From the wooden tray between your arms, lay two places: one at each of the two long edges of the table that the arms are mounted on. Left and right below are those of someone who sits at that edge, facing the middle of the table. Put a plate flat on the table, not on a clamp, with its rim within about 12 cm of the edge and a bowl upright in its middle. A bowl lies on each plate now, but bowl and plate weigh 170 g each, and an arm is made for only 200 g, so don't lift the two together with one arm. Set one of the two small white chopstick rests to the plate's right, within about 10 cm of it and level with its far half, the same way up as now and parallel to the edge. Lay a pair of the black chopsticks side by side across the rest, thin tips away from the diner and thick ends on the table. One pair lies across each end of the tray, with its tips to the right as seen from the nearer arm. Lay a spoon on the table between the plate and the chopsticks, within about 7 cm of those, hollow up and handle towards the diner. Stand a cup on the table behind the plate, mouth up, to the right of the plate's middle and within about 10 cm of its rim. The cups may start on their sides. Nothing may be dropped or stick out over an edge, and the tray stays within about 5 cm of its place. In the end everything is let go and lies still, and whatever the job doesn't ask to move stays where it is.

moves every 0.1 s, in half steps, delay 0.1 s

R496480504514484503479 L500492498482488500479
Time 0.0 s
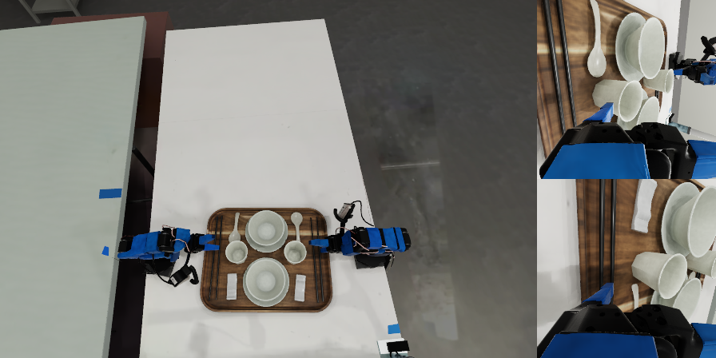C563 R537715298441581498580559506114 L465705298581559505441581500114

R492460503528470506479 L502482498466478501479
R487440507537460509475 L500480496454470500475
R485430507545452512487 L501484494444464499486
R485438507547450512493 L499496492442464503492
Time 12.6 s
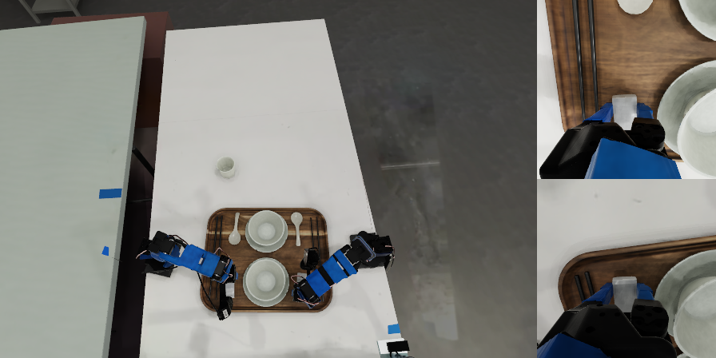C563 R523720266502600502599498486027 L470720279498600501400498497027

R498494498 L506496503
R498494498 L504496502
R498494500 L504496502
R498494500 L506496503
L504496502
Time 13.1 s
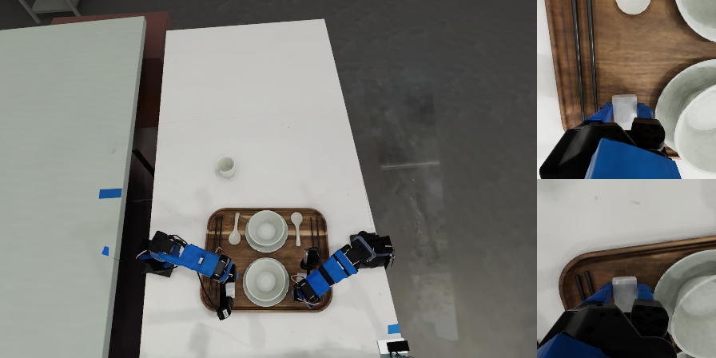C563 R523720266501600502599499486027 L471720279499600501400499497027

hold
hold
hold
hold
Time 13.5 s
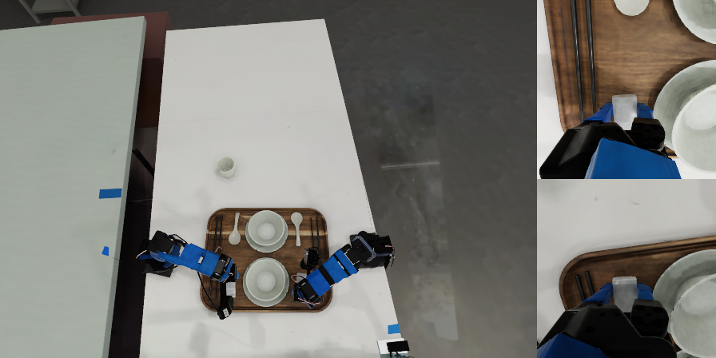C563 R523720266501600502599499486027 L471720279499600501400499496027

hold
R505498484498496502490 L508498523500498500490
R511494471498492504490 L516496548
R518490453495488506490 L519492580500492500490
R525486440495484506490 L517490604500492500490
R536486435496484504490 L506488617500490500490
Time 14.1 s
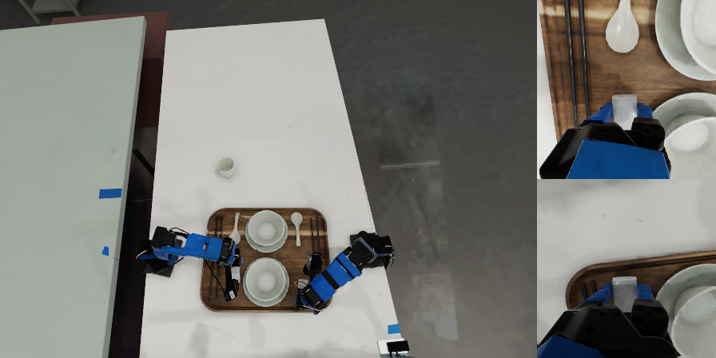C563 R525716258496600497600504491027 L475718295500600500400500493027

R540486431494484505490 L496488616500492500490
R548494432494482503490 L478492615500492500490
R550496434494484501490 L468492614500490500490
R549512446498488498490 L453492606500490502490
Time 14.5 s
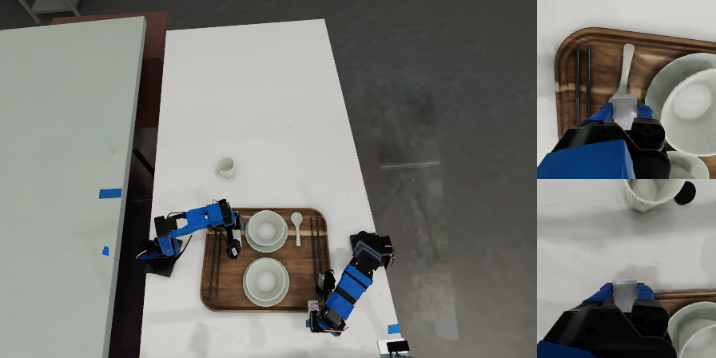C563 R534713244493599491600507501027 L471715321501600501401501487027

R542522455500490498490 L443494601500494500490
R528540474506496495490 L430500594500494502490
R515550487510500495490 L422504588500494502490
R508548495508500495490 L420516571
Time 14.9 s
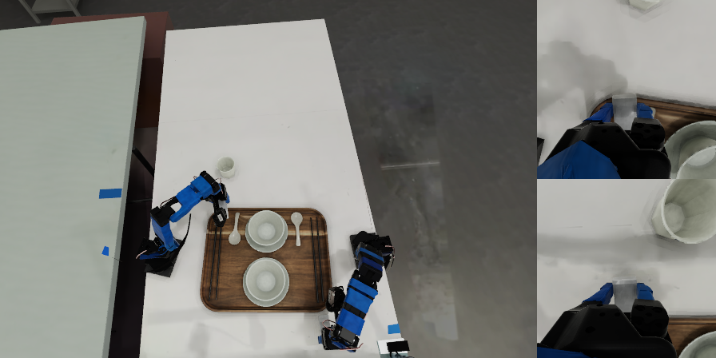C563 R539720238496600494600504503027 L457714342501600501401501483027

R506538497 L423528560500502502490
R504532496 L453548532498508502490
R506530501 L483562509498508502490
R506520501504498498514 L496552498498506502490
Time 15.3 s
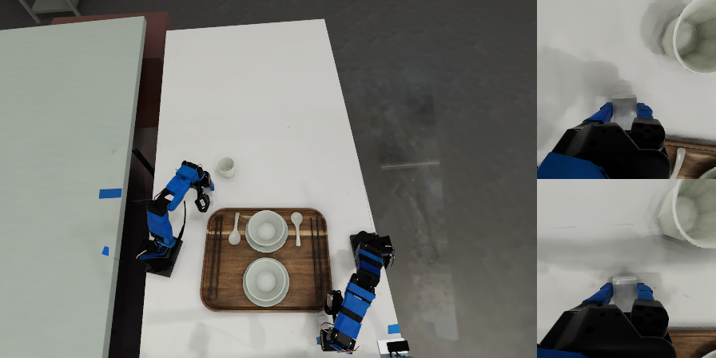C563 R539724237496600494600504503027 L446721351501600503401502486027

R506514501 L497544492
R510510501504496498512 L499524494498502502514
R518510502504494498500 L499512494
R514508501502494498500 L494504495498498502511
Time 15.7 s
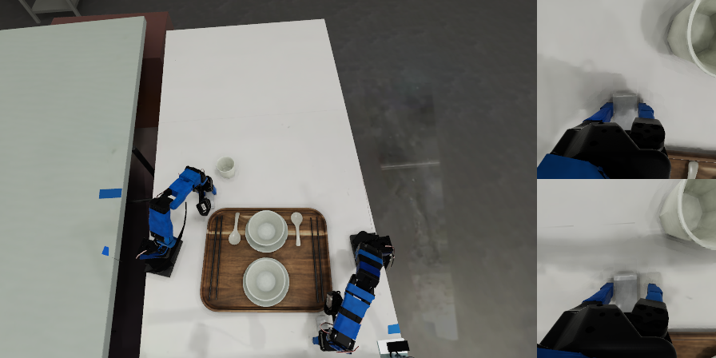C563 R540726238497600496600503504040 L446726350501600502401501488037

R508506501 L490502495498496502500
R504504498 L493506493
R504506498 L498504496
R504506498 L498504496
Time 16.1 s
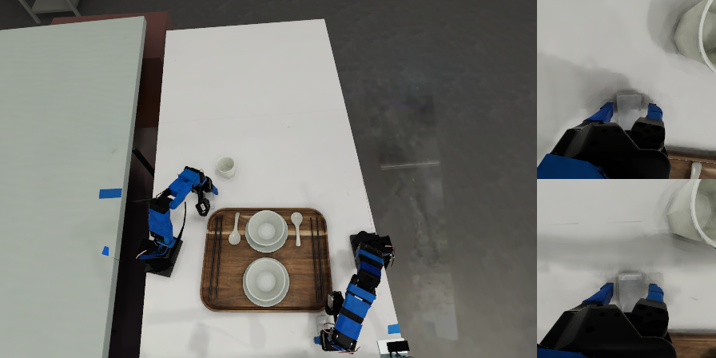C563 R541726238498600496600503505040 L445727350500600501401500486040

R504506498 L498504498
R504504500 L498504498
R504504500 L498504498
L498504496
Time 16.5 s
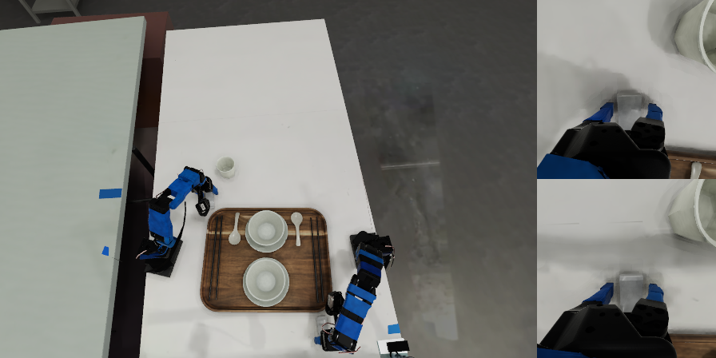C563 R541726238498600496600503505040 L445727350500600500401500486040

hold
hold
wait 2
R500478500 L500486500
R500454500498500502500 L500474500
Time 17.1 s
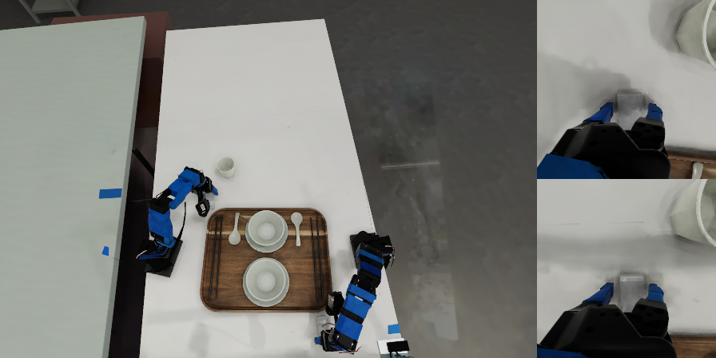C563 R541726238498600497600502506040 L445727349500600500401500486040

R501430514494494503491 L506466499
R505416531492486505491 L512462497
R481438559500488504494 L531470487502504498491
R455460576504492502500 L548482476502508498491
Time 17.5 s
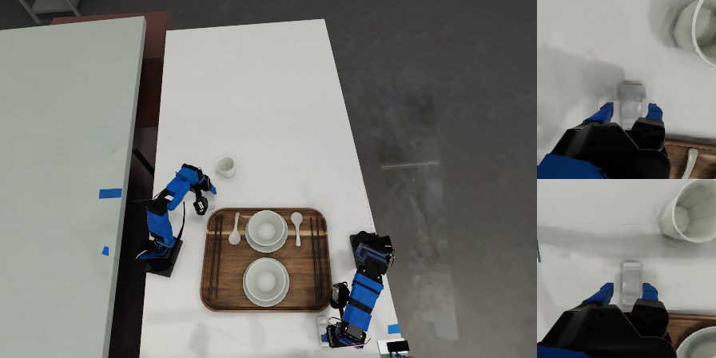C563 R541710242494599490599508514032 L447721348499600499401499487037

R438480591506500503500 L557490463502510498494
R436492595508502501500 L562492453502510498500
R437502601508508499500 L561496445500512500500
R443504603506508499500 L556498439498512500500
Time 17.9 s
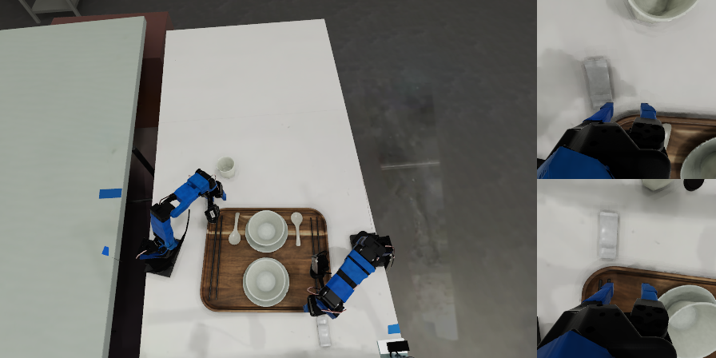C563 R529708260493600495599507514032 L458719340500600501400500494031

R455510606506510499500 L552498434500512500500
R462512609504510498500 L546498430500512500500
R474514612504510496500 L536498437500510500500
R484514615504512496500 L529498442500510500500
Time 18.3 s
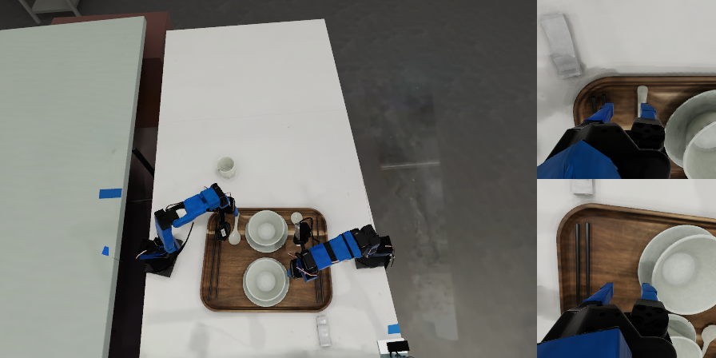C563 R519711286496600500600504508032 L469719325500600500400500503031

R498516614502510496500 L520498456500508500500
R508518613502510496500 L515498467
R521520602501510494500 L507498485
R530520595500510496500 L503500494
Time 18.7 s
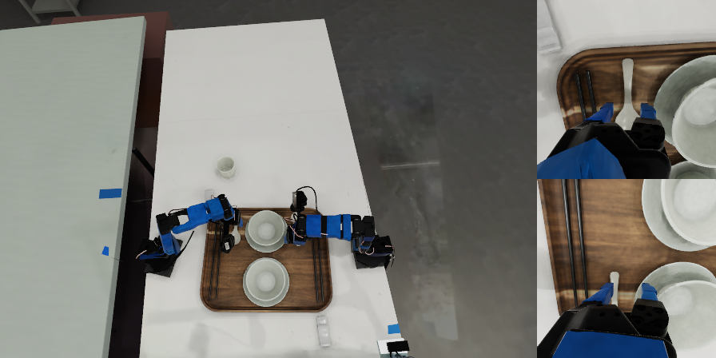C563 R520714309499600501600501502032 L472719319499600500400499506031

R523522562500504496500
R515522531
R507514513
R506508505
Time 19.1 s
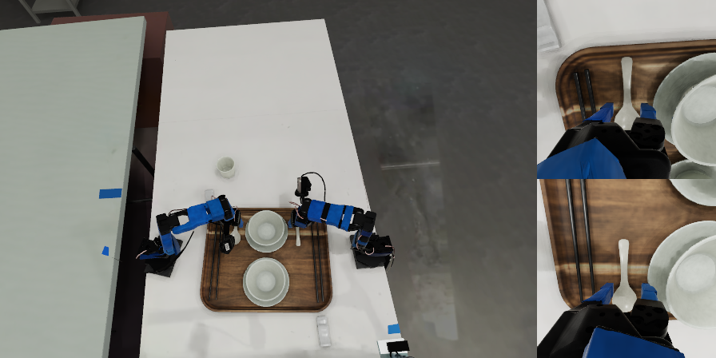C563 R523718318499600501600501501032 L471719319499600500400499506031

R502504504
R502502504
R502502502
R502504502
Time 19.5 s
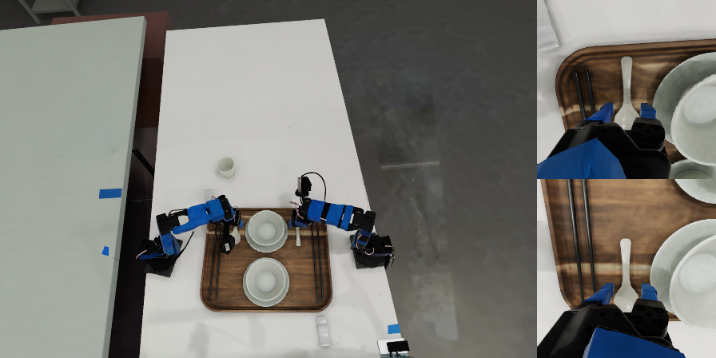C563 R523718318499600501600501501032 L472719318499600500400499506031

hold
hold
hold
hold
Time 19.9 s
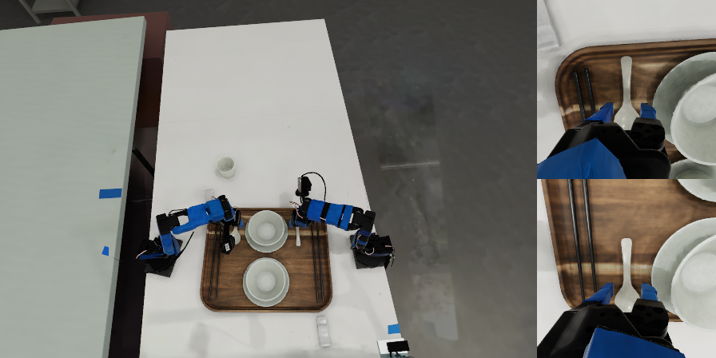C563 R524718318500600500600500500032 L472719318499600500400499506031

R500516500 L500516500
R502534500 L500534500
R504540498 L498540498500502500500
R504536498498502498500 L496540498
R498520496500500498481 L504522498500502502481
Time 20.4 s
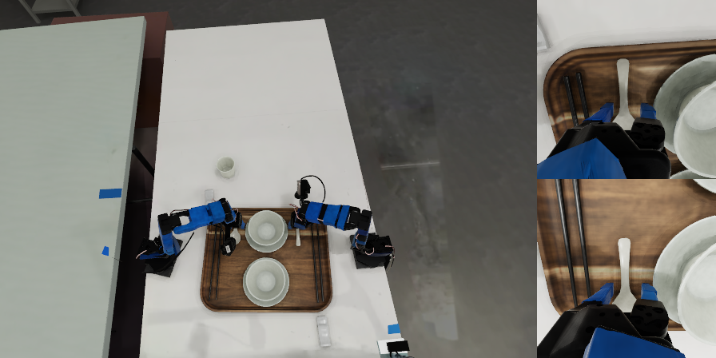C563 R523725318499600501600501500032 L473725319503600501400503507031

R491506493498496498481 L510508499500504502481
R491502493498496498475 L510504499500504502476
R492502495498498498484 L506504499498502504485
R499486494498498496488 L502488498498502504488
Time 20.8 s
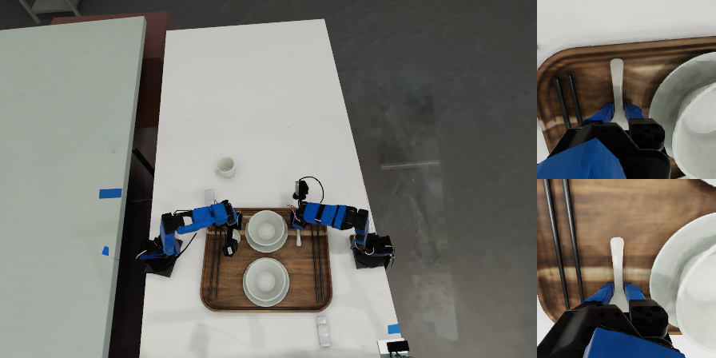C563 R521726319498600501600502500013 L474726318502600501400502508013

R498470496498498498488 L502472500500500502488
R496462496500498500488 L504462500500500498488
R494458497 L506462503
R496474498 L506476503
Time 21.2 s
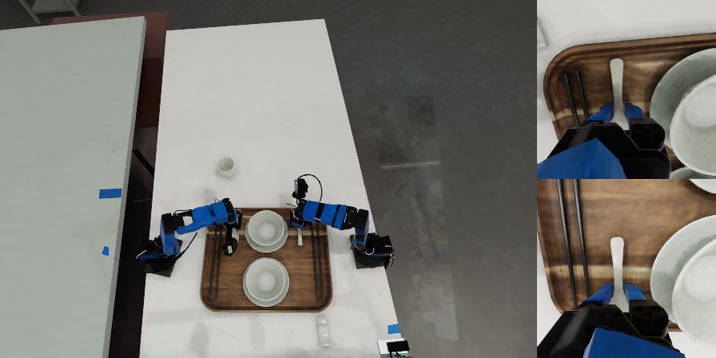C563 R522721318502600500600498501013 L473721318498600499400498509013

R496488496 L506490503
R498492496 L504496502
R498492496 L502496502
R498492496 L504496502
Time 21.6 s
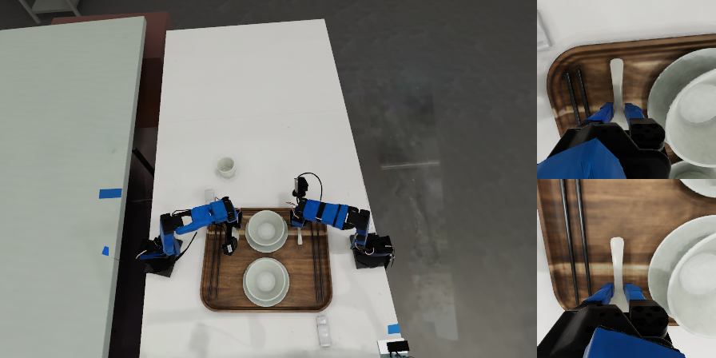C563 R522720318502600500600498501013 L473720318499600500400499509013

R498494496 L502496502
R498496498
hold
hold
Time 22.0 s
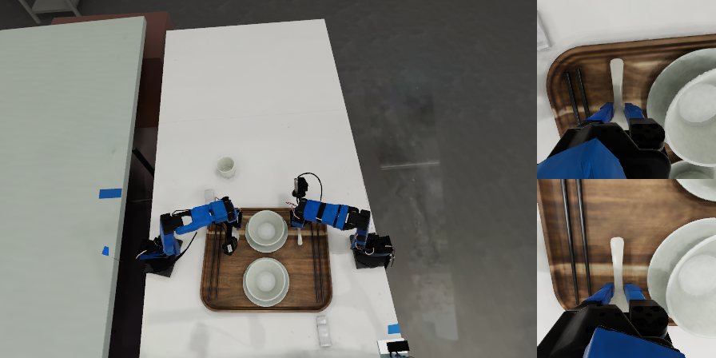C563 R522720318501600500600499501013 L474720318499600500400499509013

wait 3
R500476500502500504490 L494500518500488500490
R498452498501500506490 L485500535500474500490
R485448465501484508490 L473500554500456500490
R478454432501466506490 L467500561500448500490
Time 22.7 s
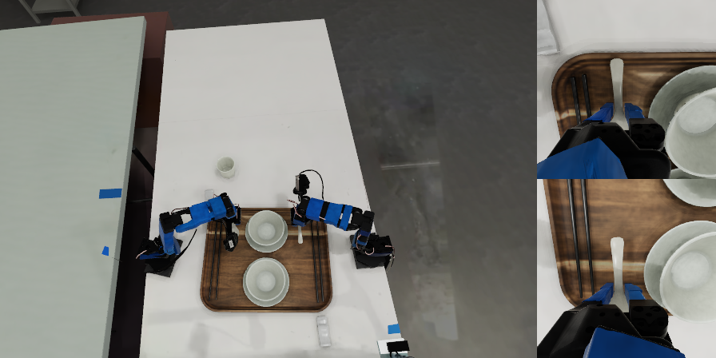C563 R521712315498600501600502507013 L471719324500600500400500492013

R478472402502452504490 L458502563500444500490
R484488388500446504490 L454502562500442500490
R500500380500442500490 L449500560500440500490
R514506383500444498490 L447500558498442500490
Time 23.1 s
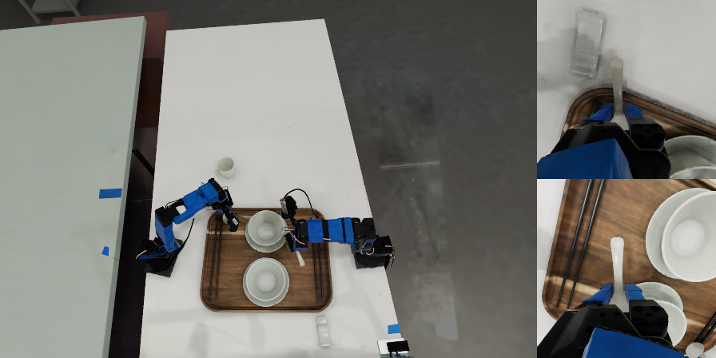C563 R517707291493600499588507547013 L462719337500600500413500451013

R530514384500444496490 L443500553500442500490
R540518387502444496490 L438502549498442500490
R553520394502446496490 L434506542498442502490
R561520399502448496490 L432504538498442500490
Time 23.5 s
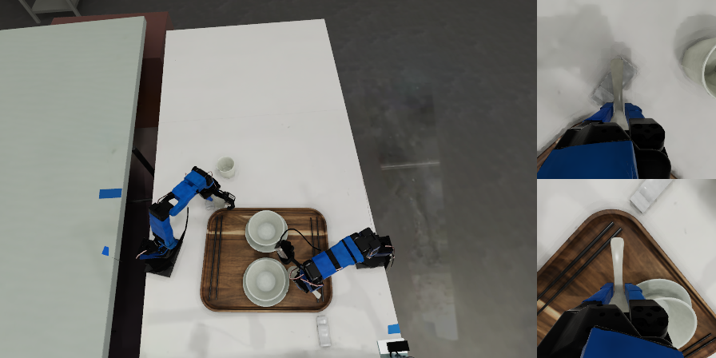C563 R526709267496600498560504580013 L450718348501600502441502419013

R570522406502446498490 L429506532498442500490
R578524412502446498490 L427506530498442500490
R587524421500448500490 L426508526498442500490
R593526428500448500490 L424510520498442500490
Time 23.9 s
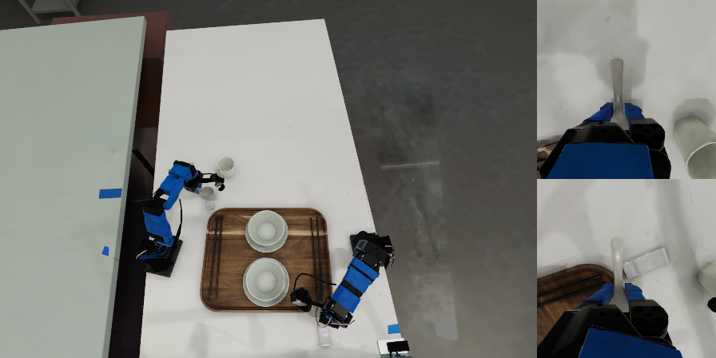C563 R543713248498600498523502597013 L435719354500600502480502402013

R590532434502454500490 L439516513498452500490
R588538439502458498490 L451518506498464500490
R549544446500476500490 L474526504500480500490
R514548453498492500490 L490536499498490500490
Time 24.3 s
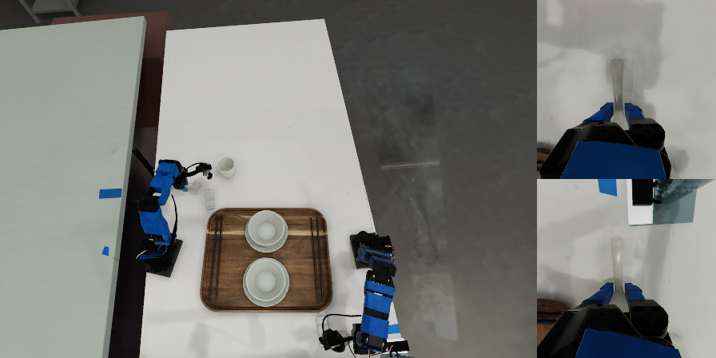C563 R561720235499600498491502600013 L425721358500600504507504400013

R500546476 L499536494496496500490
R497536494 L497532494
R496524500502502500514 L497520494496498500514
R499516506 L499512492
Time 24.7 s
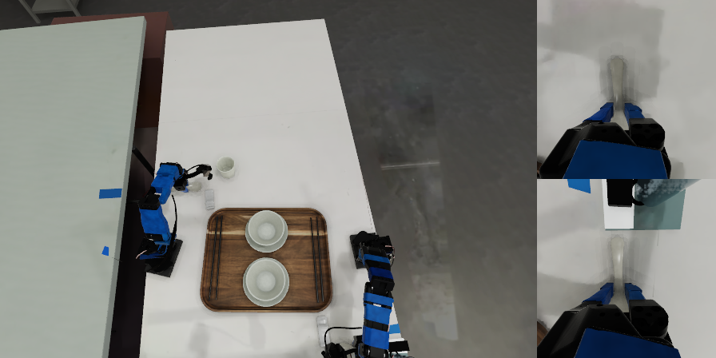C563 R560726231499600497491503600014 L425726357500600503508503400014

R499510510504502500510 L499506490496498500509
R497506512 L499504486
R495504508 L499506488
R498504502 L497506494
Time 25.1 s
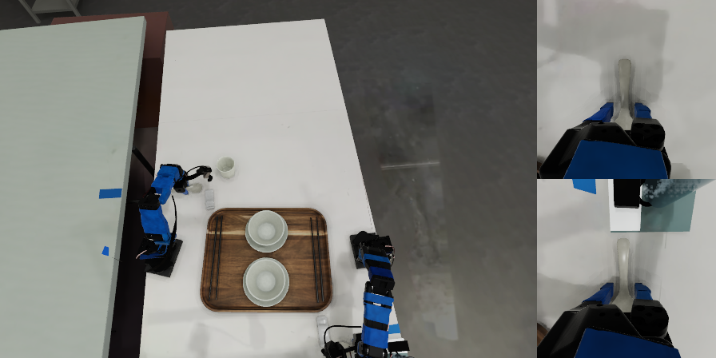C563 R560726232499600498491501600024 L424726356500600501508501400025

R498506502 L498506496
R496506502 L498504496
R498506502 L498506496
R498506502 L498506496
R498504502 L498504496
R498504502 L500504496
hold
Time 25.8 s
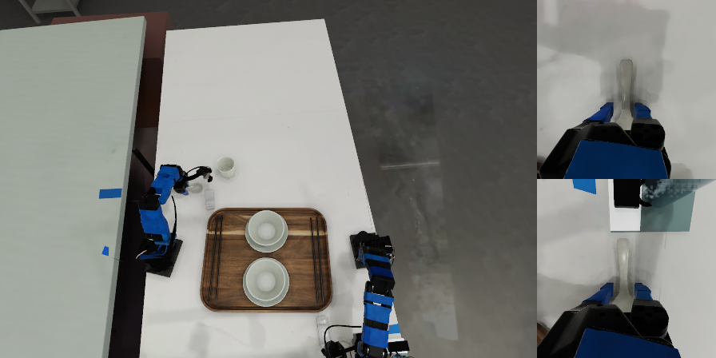C563 R560727232499600498491502600024 L424727356500600501509501400025

hold
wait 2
R500480500498500500500 L500478500
R500458500 L500454500
R473452508494514501506 L532450501508520499505
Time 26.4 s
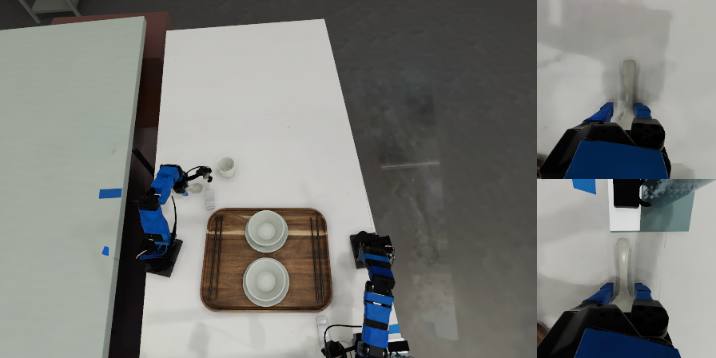C563 R560724233499600499491501600024 L424724354499600497509497400025

R447458511488528503506 L564458502516538497505
R419470531484546505500 L598470486518554496500
R406480546481556506500 L611476475521562494500
R402482560481560508500 L614482458521568492500
